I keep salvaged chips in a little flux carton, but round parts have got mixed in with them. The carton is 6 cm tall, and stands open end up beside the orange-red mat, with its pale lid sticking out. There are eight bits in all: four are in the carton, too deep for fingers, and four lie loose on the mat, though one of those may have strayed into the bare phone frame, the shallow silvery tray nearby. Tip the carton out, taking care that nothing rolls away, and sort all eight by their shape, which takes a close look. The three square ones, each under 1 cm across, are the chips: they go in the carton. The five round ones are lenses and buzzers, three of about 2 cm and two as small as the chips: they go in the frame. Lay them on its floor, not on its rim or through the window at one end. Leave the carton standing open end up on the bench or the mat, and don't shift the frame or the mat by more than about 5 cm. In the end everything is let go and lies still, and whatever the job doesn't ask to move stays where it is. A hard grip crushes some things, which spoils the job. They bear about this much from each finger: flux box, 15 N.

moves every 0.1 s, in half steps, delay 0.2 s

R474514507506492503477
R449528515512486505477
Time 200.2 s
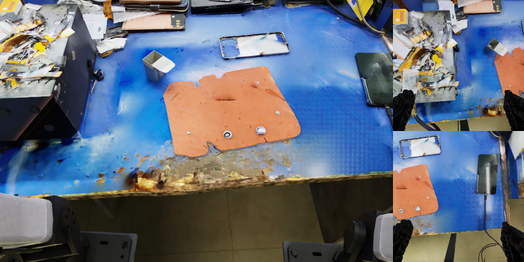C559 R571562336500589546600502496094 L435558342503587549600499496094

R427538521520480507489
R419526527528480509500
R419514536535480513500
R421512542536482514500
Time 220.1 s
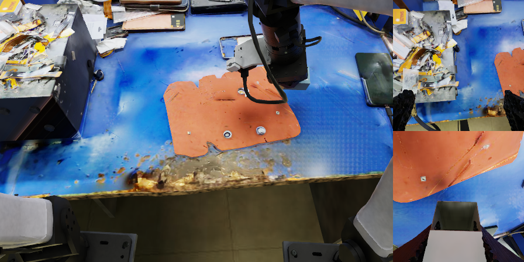C559 R543616351527594519509477597037 L435558342503587549600499496094

R477482552537510566500
R475478558539510565500
R476474559540512567500
R477470561540512567500
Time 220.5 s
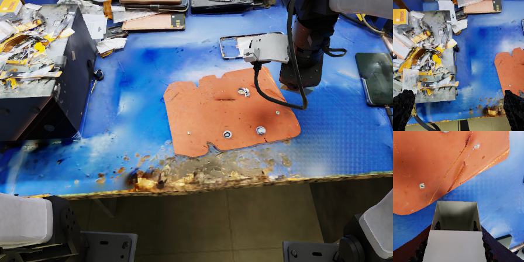C559 R545618351506597525524474594037 L435558342503587549600499496094

R478466563542512566500
R478460563544512567500
R481456564544512567500
R482452563546514566500
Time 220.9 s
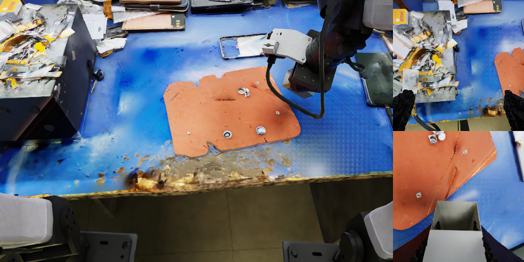C559 R547619352486593533540475588037 L435558342503587549600499496094

R484448566548512565500
R485444563548512565500
R488438564550512564500
R491434565550512561500
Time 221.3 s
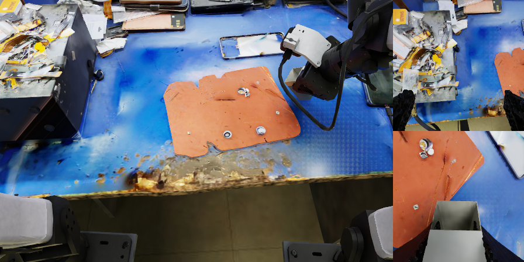C559 R548620353468584543557480580037 L435558342503587549600499496094

R491430562552510560500
R496426562552510560500
R499424560554510559500
R502424556553510557500
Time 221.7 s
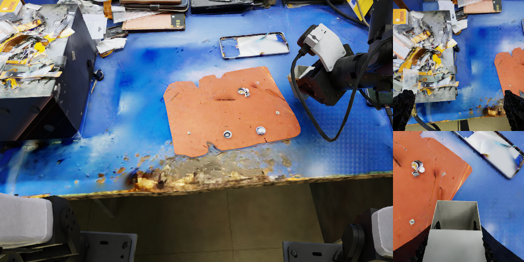C559 R549620355455570556571490570037 L435558342503587549600499496094

R502426552553510557500
R504430548550508557500
R501446543544502542500
R499454539541496525500
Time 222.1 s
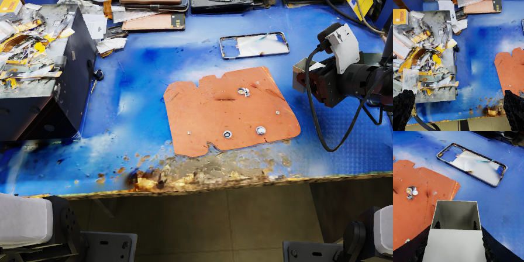C559 R551619357448550569581502559037 L435558342503587549600499496094

R496466534538490511500
R497482527535490505500
R498496522531490503500
R498500517529490502500
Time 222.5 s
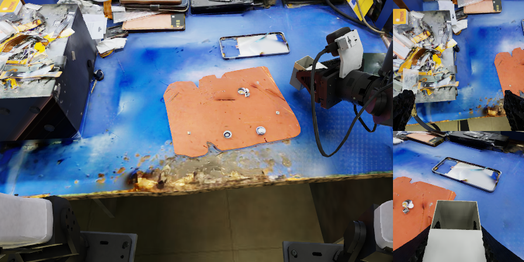C559 R551621360446541573582507556037 L435558342503587549600499496094

R499490519530490499500
R499482519531490498500
R499480519530490499500
R499486514526490501500
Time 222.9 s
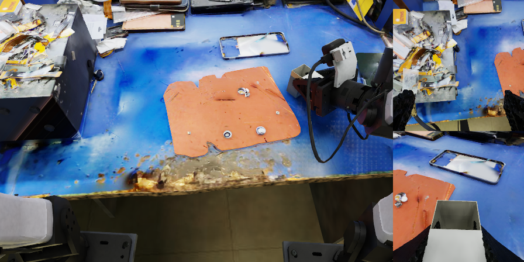C559 R551626361446540574582506557037 L435558342503587549600499496094

R498488513522492502500
R498494508519492501500
R498498505515492503500
R497504504513494502500
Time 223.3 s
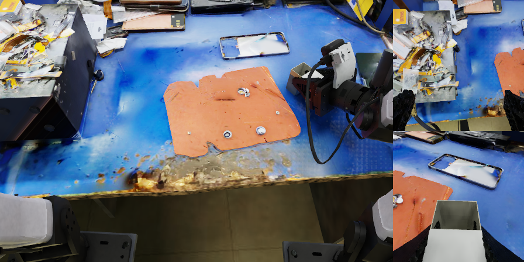C559 R551626362445536575581503558037 L435558342503587549600499496094

R499506503511494503500
R500504500508494502500
R499504498506496503500
R499504498506496503500
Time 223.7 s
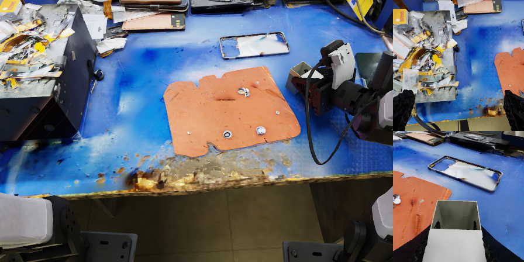C559 R550627363444534576581500559037 L435558342503587549600499496094

R499504498506496503500
R499504498505496504500
R501504497504496503500
R501504497504496503500
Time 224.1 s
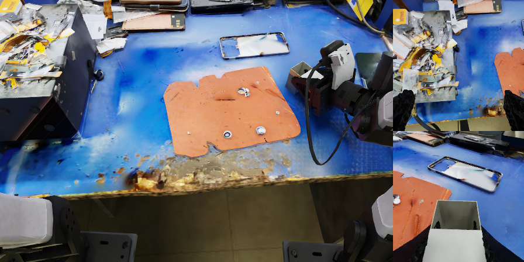C559 R550627363444534576581500559037 L435558342503587549600499496094

R501504497504496503500
R501504497504496503500
R499504498504496503500
R499504498504496503500
R499504498504496503500
R501504497
R499504498
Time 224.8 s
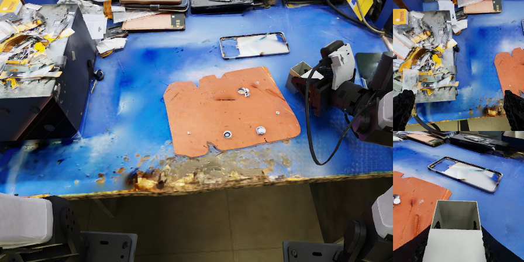C559 R550627363444533576581500559037 L435558342503587549600499496094

R499504498
R499504498
R499504498
R499504498
R499504498
R499504498
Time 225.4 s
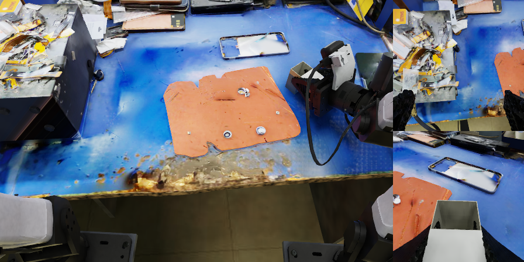C559 R551627363443532576580500560037 L435558342503587549600499496094

R499504498
R499504498
R499504498
R499504498
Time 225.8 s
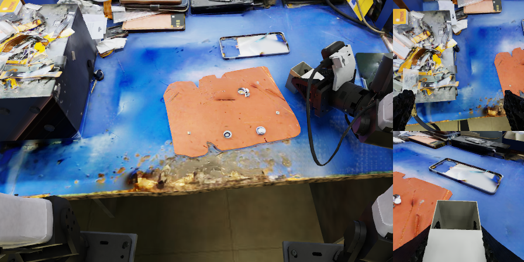C559 R551627363443531576580500560037 L435558342503587549600499496094

R499504498500500500524
R499504498500500500524
R500500500500500500513
R501488506
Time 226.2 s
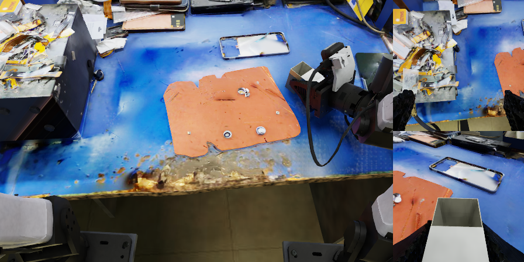C559 R550629362443533575580502560060 L435558342503587549600499496094

R502484508506500499500
R502482508508500498500
R502482508508500498500
R502482508508500498500
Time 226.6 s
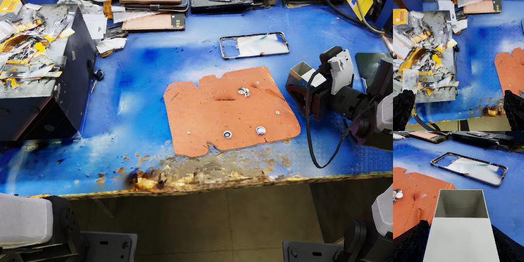C559 R550629361443534575580503560061 L435558342503587549600499496094

R502434508508500498500
R502388508508500498500
R503340510511500496500
R502320512512498498500
R490384510493498488500
R475452500473498481500
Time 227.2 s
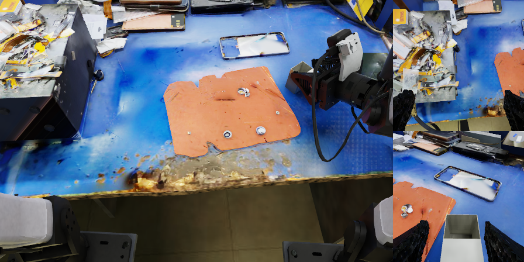C559 R551608362443531576580500560061 L435558342503587549600499496094

R463500491459500472500
R455512486458498466500
R462502489462498462500
R469490494468498459500
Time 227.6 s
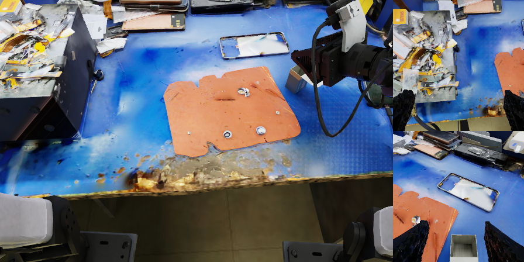C559 R545609362446550568580506560061 L435558342503587549600499496094

R472486495469500460500
R472490495469500460500
R471498493466500460500
R471504493461500460500
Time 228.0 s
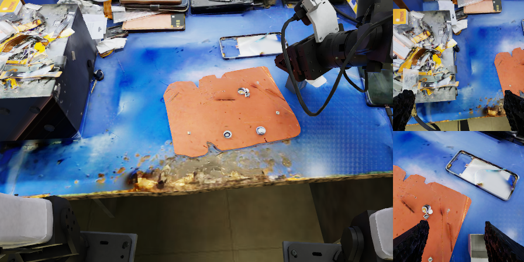C559 R539610361455571555580504560061 L435558342503587549600499496094

R473504492461500462500
R475500491461502462500
R475500489462504464500
R473498485462504464500
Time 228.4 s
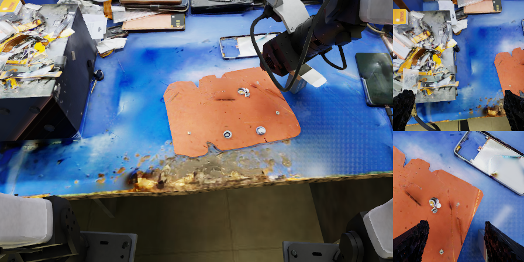C559 R532613361469588537579502562061 L435558342503587549600499496094

R473498485462504464500
R473496485462504464500
R474496482459504463500
R474496478459504463500
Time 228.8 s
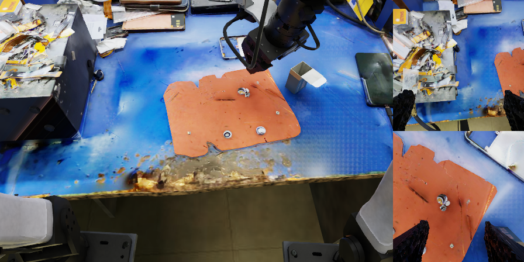C559 R525615361484597518578502562061 L435558342503587549600499496094

R488510475470504471500
R500520472480504481500
R513522474490504490500
R508522486496502493500
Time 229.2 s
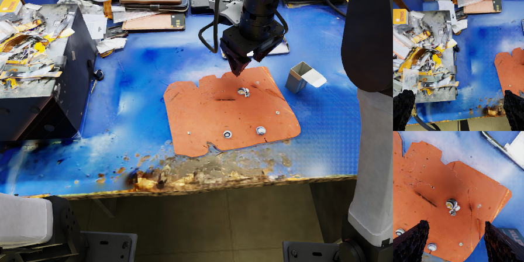C559 R521619360497600501579501562061 L435558342503587549600499496094

R504524491
R499518503
R499516510506500499500
R496514514507500501500
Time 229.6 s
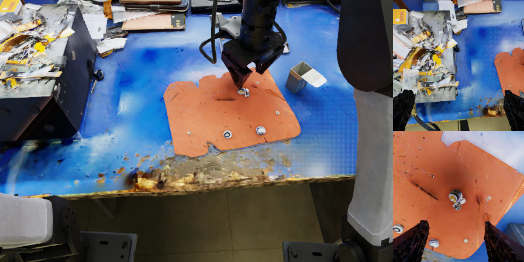C559 R522624357500600496579502561061 L435558342503587549600499496094

R494514515507500501500
R494514515507500501500
R494510515507500501500
R493506513507500501500
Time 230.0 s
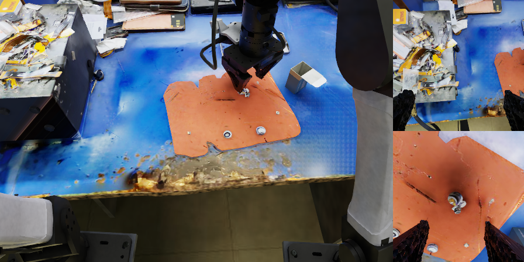C559 R522626357500600496579502561061 L435558342503587549600499496094

R493500513507500501500
R495498512507500501500
R495496512507500501500
R494496510506500499500
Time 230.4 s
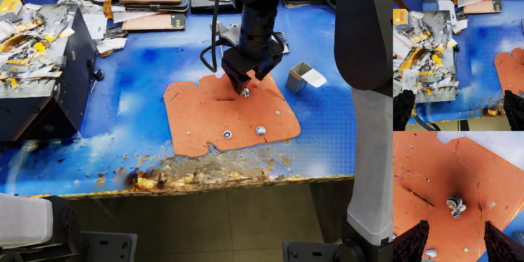C559 R522627357500600497579502561061 L435558342503587549600499496094

R494496510507500501500
R495496512507500501500
R495496512507500501500
R495494512507498501500
R495494512506498499500
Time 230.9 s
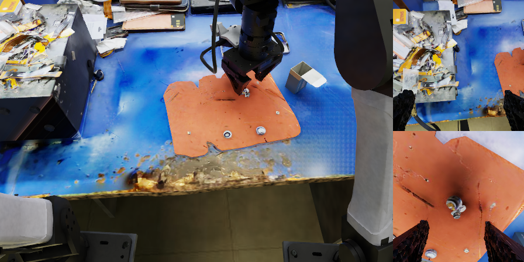C559 R522628357500600497580502560061 L435558342503587549600499496094

R494492510506498499500
R494494510506498499500
R495494512506500499500
R497494511507500501500
R497494511507500501500
R497494511507500501500
R495492512507498501500
R493490513507498501500
R495490512
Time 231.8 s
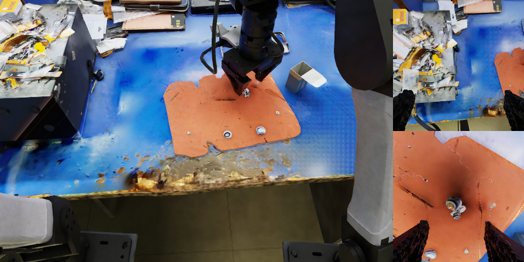C559 R522628357500600497580502560061 L435558342503587549600499496094

R497490511
R497490511
R497490511
R496492509
R496490509
R496492509
R498492508
R498490508
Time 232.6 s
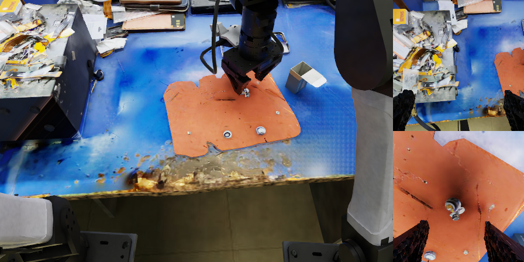C559 R522628357500600498580501560061 L435558342503587549600499496094

R496492509504486500495
R493494508504472500495
R491496509504460500495
R488498511503452501495
R485500511503448501495
R484500512503444501495
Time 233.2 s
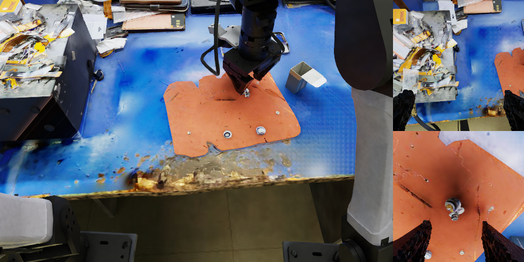C559 R522628357500600498572501569053 L435558342503587549600499496094

R482498513505444502495
R481494515506444503495
R482494517506444503495
R482496517505444502495
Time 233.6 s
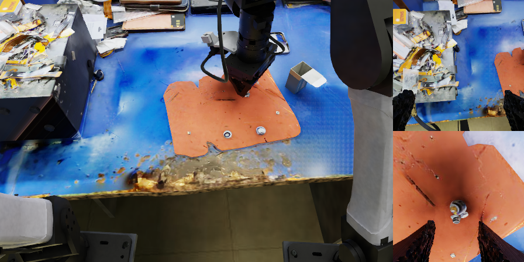C559 R521630357501600497555502584046 L435558342503587549600499496094

R484504516505456502495
R484510516505470502495
R485514515506480503500
R489518513505486502500
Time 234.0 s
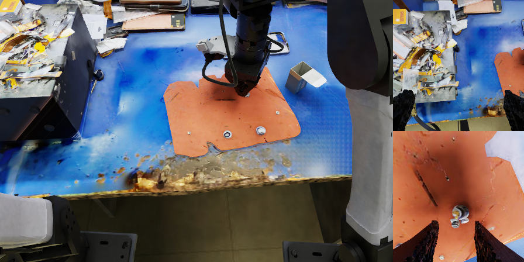C559 R520631357501600497538502592038 L435558342503587549600499496094

R491520508503490501500
R493524504503490501500
R494524501500492500500
R494522501500492500500
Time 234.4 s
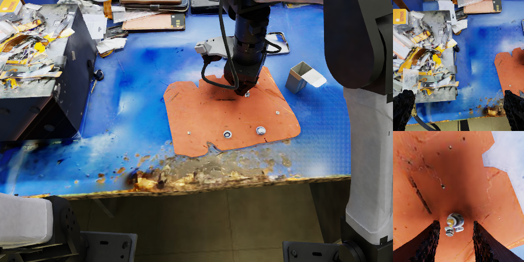C559 R520633359500600499536501593037 L435558342503587549600499496094

R493518504503492501500
R493516504503492501500
R494516501500492500500
R495516498500492500500
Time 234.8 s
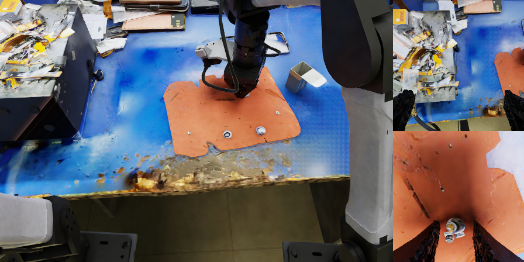C559 R520634359500600499536501593037 L435558342503587549600499496094

R493516499500492500500
R493516499500492500500
R493516499500492500500
R493516499500492500500
R493516499500492500500
R495512498500492500495
R493508499500492500495
R495508498500494500493
R495508498500494500493
R495508498498494501493
R496508500498496501493
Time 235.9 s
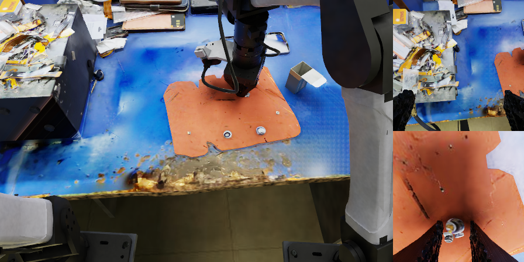C559 R520634359501600500534500594028 L435558342503587549600499496094

R496508500498496501493
R497508499500496500493
R497508499500496500493
R497508499498496501493
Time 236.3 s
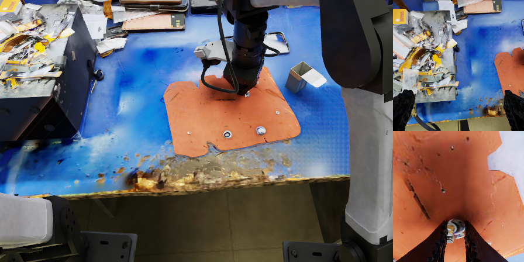C559 R520634359501600499534500594019 L435558342503587549600499496094

R497462499498496501493
R497414499498496501495
R504416532503508505495
R513430557506520510506
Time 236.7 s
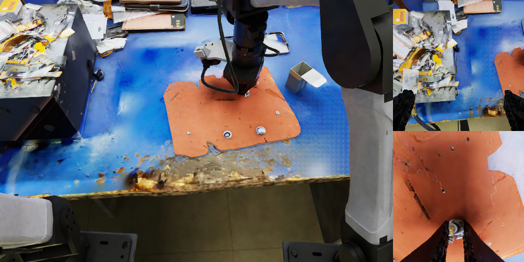C559 R519633359501600499534500594018 L435558342503587549600499496094

R519460551503524510500
R529486555500532512500
R526498559496536514500
R515492556499534514500
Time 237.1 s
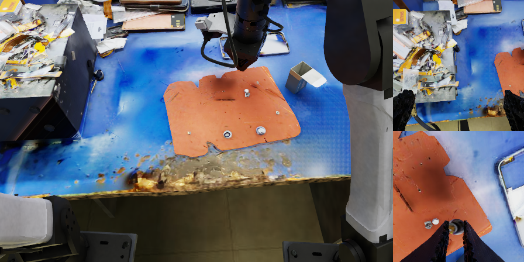C559 R521625370497600507542495591018 L435558342503587549600499496094

R515484563503536517500
R514482566502538520500
R512482562502534520500
R515486563502536520500
